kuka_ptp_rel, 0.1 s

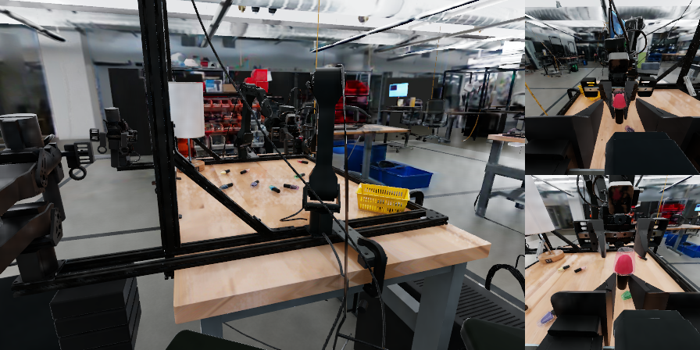R joints -25 98 38 48 -24 -3, 131 -22 153, 2 98 -21, 100 -2 -1, 16. L joints 27 100 43 50 26 3, 133 0 187, -1 -100 -10, -100 1 0, 45. Camera -321 -1032 351, 27 92 -27, 96 -28 0

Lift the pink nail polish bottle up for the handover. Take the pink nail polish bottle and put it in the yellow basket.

R: PTP_REL {A1 -1.11, A2 -4.54, A3 -2.05, A4 -4.37, A5 0.35, A6 -0.34}
R: GRIP(0.0)
L: PTP_REL {A1 0.89, A2 -4.45, A3 -1.92, A4 -5.59, A5 0.98, A6 -4.47}
L: GRIP(46.1)
